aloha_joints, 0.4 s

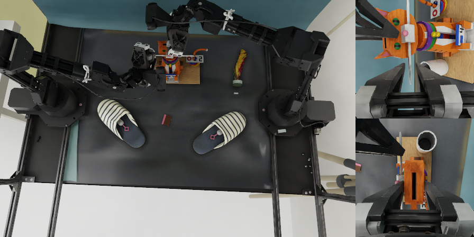R joints -24 18 -16 9 70 -28, 183 17 205, -1 35 -94, 100 3 0, 32. L joints -2 0 33 72 54 -35, 146 75 181, 75 -39 -53, -58 -1 -82, 18. Camera -269 -23 943, 23 0 -97, 4 -100 1
[-0.035, -0.009, 0.568, 1.259, 0.944, -0.609, 0.27, -0.418, 0.319, -0.287, 0.165, 1.217, -0.485, 0.49]

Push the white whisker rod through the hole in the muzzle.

[-0.069, -0.037, 0.578, 1.235, 0.978, -0.598, 0.31, -0.418, 0.319, -0.287, 0.165, 1.216, -0.485, 0.29]
